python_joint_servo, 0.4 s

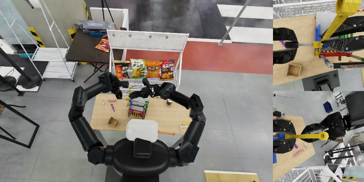R joints -92 -33 104 -82 -88 21 33, 518 79 265, 4 87 -48, 93 -20 -30, 10. L joints 74 143 65 -81 38 24 -66, 521 162 221, -10 -24 -97, -98 21 5, 18. Camera -125 42 1408, 52 -1 -85, 2 -100 3
right.servo_j([-1.606, -0.574, 1.811, -1.426, -1.532, 0.359, 0.578])
right.gripper.move(0.010)
left.servo_j([1.297, 2.503, 1.130, -1.413, 0.662, 0.415, -1.159])
left.gripper.move(0.018)

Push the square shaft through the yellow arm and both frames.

right.gripper.move(0.000)
left.servo_j([1.294, 2.521, 1.140, -1.432, 0.676, 0.443, -1.140])
left.gripper.move(0.000)
